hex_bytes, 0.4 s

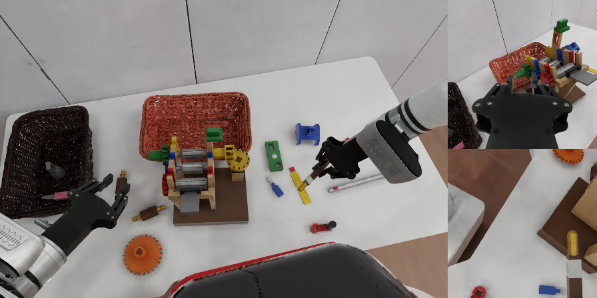R 204 590 250, -45 89 -5, -61 -27 74, 12. L -191 508 180, 39 41 82, 88 10 -47, 29. Camera 792, 0 89 45, 100 0 0

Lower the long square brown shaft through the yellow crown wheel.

A1A89675377391E6E9FFF84A7E98EF785704693878
